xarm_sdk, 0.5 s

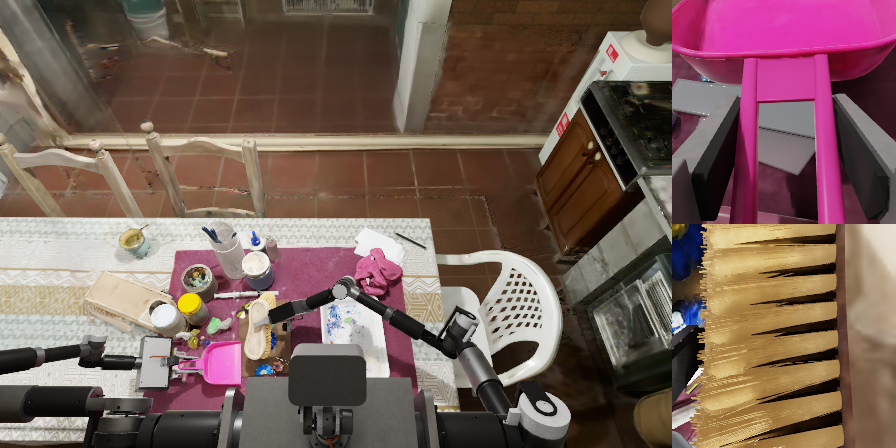R 371 220 104, -15 84 -52, -44 41 80, 68. L 250 439 53, 14 -77 -62, -99 -13 -5, 32. Camera -85 -9 1349, 56 0 -83, 0 -100 0
right.set_servo_cartesian([370.8, 219.8, 104.5, 123.0, 17.8, -158.6])
right.set_gripper_position(700)
left.set_servo_cartesian([249.8, 438.5, 52.6, -175.1, -51.3, -86.1])
left.set_gripper_position(331)

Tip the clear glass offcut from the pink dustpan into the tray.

right.set_servo_cartesian([366.9, 223.6, 97.7, 123.6, 17.5, -157.8])
right.set_gripper_position(584)
left.set_servo_cartesian([250.2, 437.6, 48.2, -175.2, -51.3, -86.3])
left.set_gripper_position(226)
